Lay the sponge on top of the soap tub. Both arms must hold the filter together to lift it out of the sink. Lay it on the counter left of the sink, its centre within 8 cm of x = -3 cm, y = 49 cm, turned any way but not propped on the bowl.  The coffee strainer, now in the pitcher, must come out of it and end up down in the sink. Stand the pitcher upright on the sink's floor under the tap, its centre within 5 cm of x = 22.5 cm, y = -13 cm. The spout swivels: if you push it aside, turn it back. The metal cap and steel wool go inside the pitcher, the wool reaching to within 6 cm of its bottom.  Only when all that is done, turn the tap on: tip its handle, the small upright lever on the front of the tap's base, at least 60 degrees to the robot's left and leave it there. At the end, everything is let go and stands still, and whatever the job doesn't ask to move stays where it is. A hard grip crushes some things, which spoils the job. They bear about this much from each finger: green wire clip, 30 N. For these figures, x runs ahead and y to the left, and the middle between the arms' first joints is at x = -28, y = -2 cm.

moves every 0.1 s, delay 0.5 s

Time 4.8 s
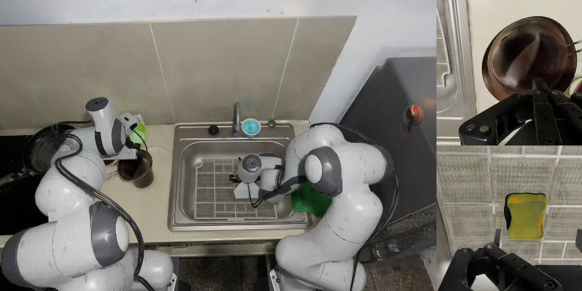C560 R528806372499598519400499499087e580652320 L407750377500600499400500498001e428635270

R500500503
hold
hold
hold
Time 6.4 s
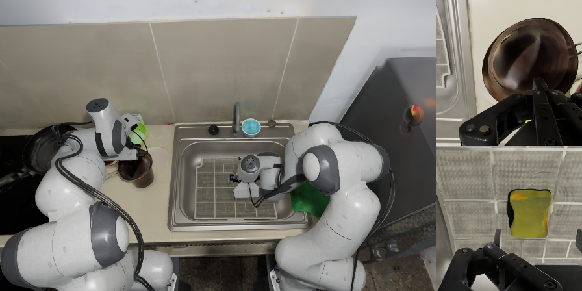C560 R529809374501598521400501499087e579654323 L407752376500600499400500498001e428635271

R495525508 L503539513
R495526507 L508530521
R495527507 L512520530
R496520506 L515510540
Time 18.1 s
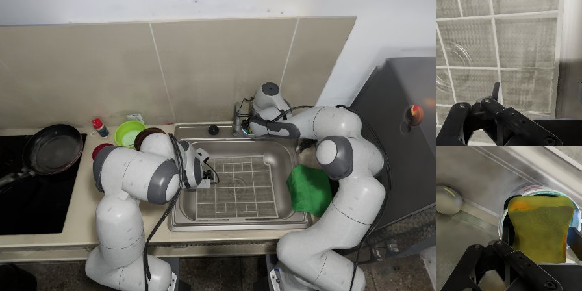C560 R541786441490598518413500450072e594670335 L477811373517599497401517502088e449652316

R501499497 L499500497
R501499497 L499500497
R501499497 L499500498
R501488495
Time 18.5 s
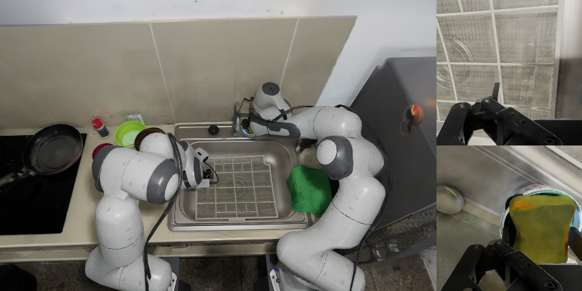C560 R541786441490598518413500450072e594670335 L477811374517599499402517502088e448652316

R501477493
R504466484499500500515
R507459475499500500515
R509460470499499499514
R514473460
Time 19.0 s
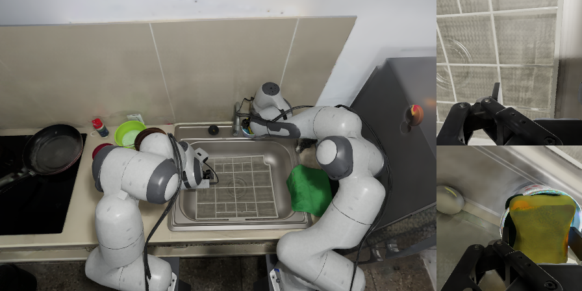C560 R541786441490598518413500450072e594670335 L477811374517599499401517502088e448652316

R518485453
R520495448
R520499447e495465459
R520500448e492466458
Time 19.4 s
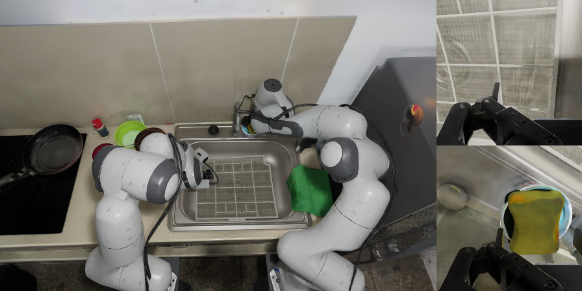C560 R541778439489598518413500451085e595666331 L477811374517599499401517502088e448652316

R520499449
R519500450501500501500
R519502451501502501500
R518505452501503501500
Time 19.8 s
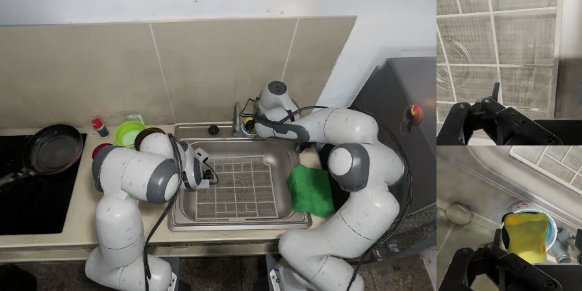C560 R546774428491598516413500451087e596657322 L477811374517599499401517502088e448652316

R516511455500504501500
R515516457499506501500
R513518460499507501500
R509522464498510502500e488492490
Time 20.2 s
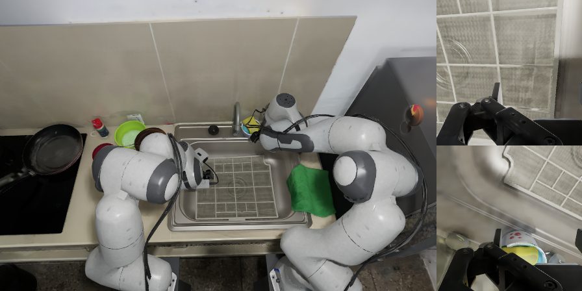C560 R551776414490598515412498452087e595650313 L477811374517599499401517502088e448652316

R507526467498513502500
R505527471497514502500
R502530475497516503500
R500533478496516503500
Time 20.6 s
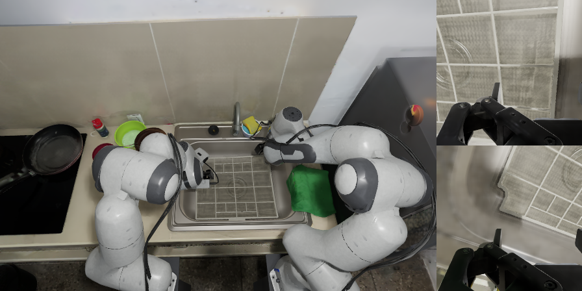C560 R556781399490599512410496457087e594646306 L477811374517599499401517502088e448652316

R498532481497515503500
R496533483496514504500
R494531486497513504500
R494528490497511504500
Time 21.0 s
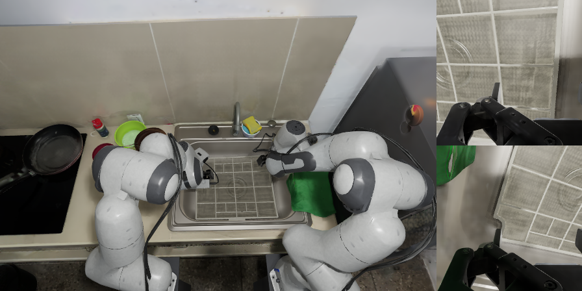C560 R559790388489599508405492468087e593645306 L477811374517599499401517502088e448652316

R494524493498509504500
R494519495499508503500
R494513499500505503500
R494510500501504502500
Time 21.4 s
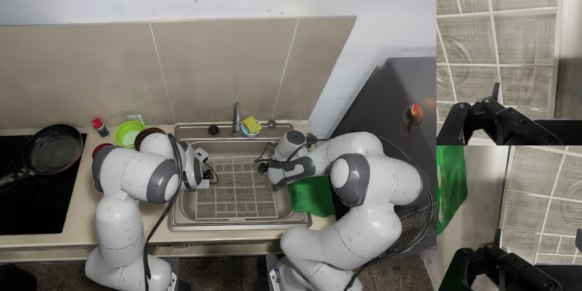C560 R560799379489599503402490484087e593647309 L477811374517599499401517502088e448652316

R494509501501503502500
R494509501501503502500
R494510500501503502500
R494510500501504502500
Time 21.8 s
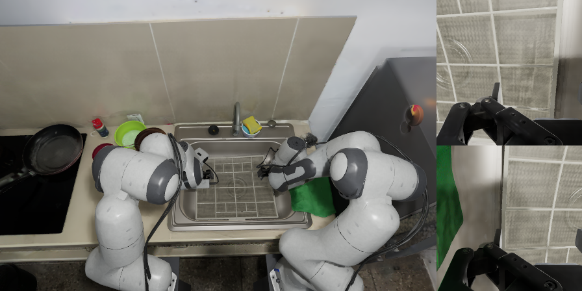C560 R560806375487599500401487494087e594650313 L477811374517599499401517502088e448652315

R495510499500504502500
R494508501501502502500
R494506503
R494504505
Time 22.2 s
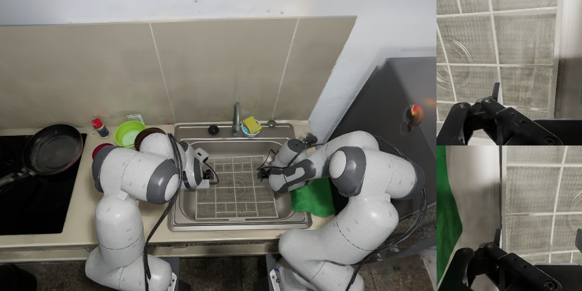C560 R560808374486599500401486498087e595651315 L477811374517599499401517502088e448652315

R494502505
R495502505
R495502505
R495502504
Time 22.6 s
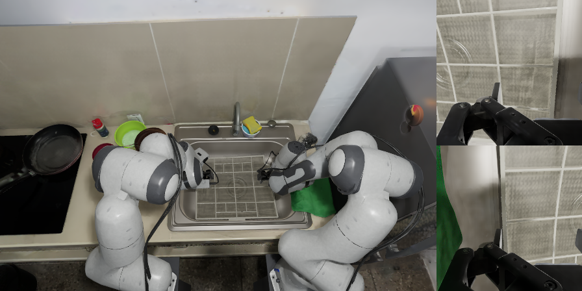C560 R560810372486599499401486501087e595652316 L477811374517599499401517502088e448652315

R497501503
R498501502
R500500502
R501500502
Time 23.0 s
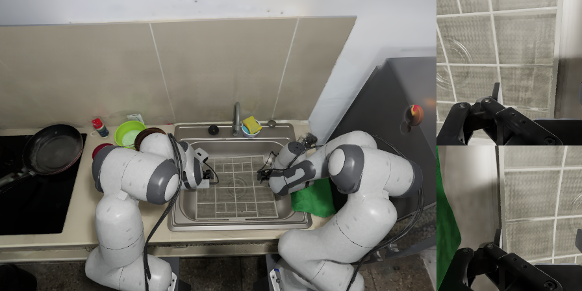C560 R560811372485599500401485501087e595653317 L477811374517599499401517502088e448652315

R501500502
hold
hold
hold
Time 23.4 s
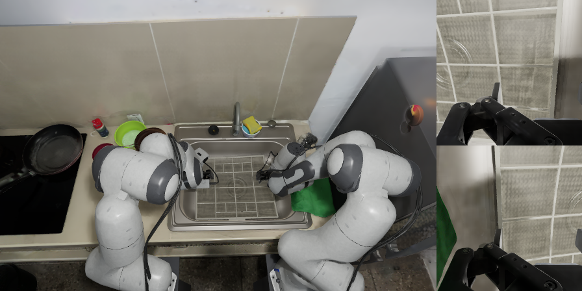C560 R558811373484599501401484501087e595653318 L477811374517599499401517502088e448652315

hold
hold
R502512501 L502512498500499499500
R504523502499499500500 L503524497500498499500
R503536503 L504537497
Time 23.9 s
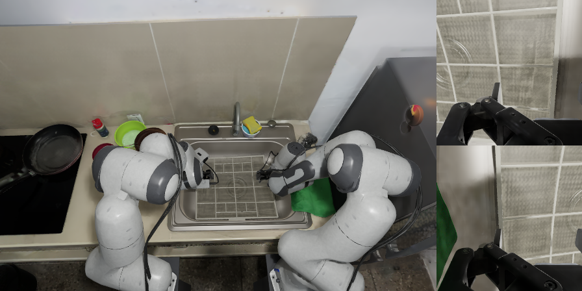C560 R559811373484599501401484501087e595653318 L477811374517599499401517502088e448652316

R501541503499499501500 L504545499
R499539503 L505546502500498499500
R497534504 L505542506
R497528504 L506536510
R497521504 L506529511
R498516504 L506525510502500498500
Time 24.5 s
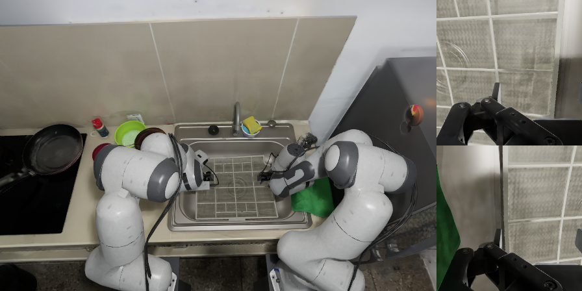C560 R561816373485599500401485500087e595657322 L477815372516599498401516501088e448654318

R498513503 L506522510502500498500
R499509503 L506518509
R499507503 L505517508
R499506502 L505516508
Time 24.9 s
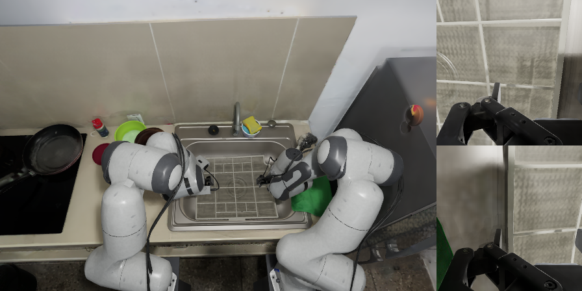C560 R561826373485599499401485500087e594664330 L477824370516599497401516499088e449661325

R498505502 L504515508
R498505502 L504514508
R498505502 L504514507
R498505502 L505514507
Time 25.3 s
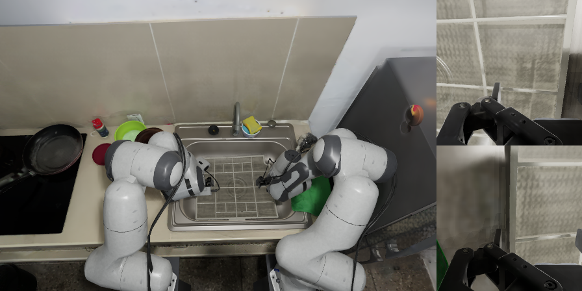C560 R560831374485599499401485499087e593668333 L477828371516599497401516499088e449664328

R498504501 L505514507
R498504501 L505514507
R499504501 L504512507
R499504501 L504511507
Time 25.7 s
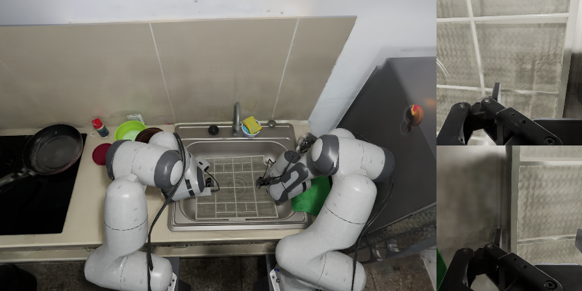C560 R561832374485599499401485499087e593669334 L477830371516599497401516499088e449666329

R499504500 L504510507
R499504500 L504509507
R499504500 L505509507
R499504500 L504508505
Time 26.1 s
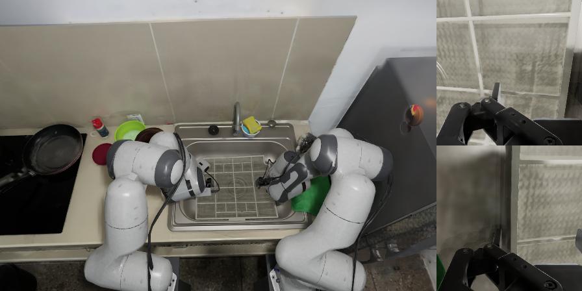C560 R560833374485599499401485499087e592670335 L477831371516599497401516499088e448667330

R499504500 L502507504
R500503500 L501505502
R500503499 L499504501
R500503499 L499504500
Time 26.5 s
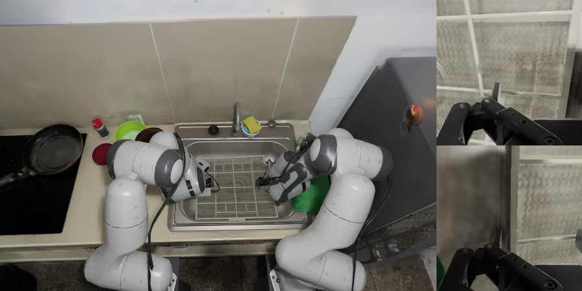C560 R560833374485599499401485499087e592670335 L477832371516599498401516499088e448668331

R500503499 L498504499
R500503499 L498504499
R500503499 L498504499
R500503499 L498504499
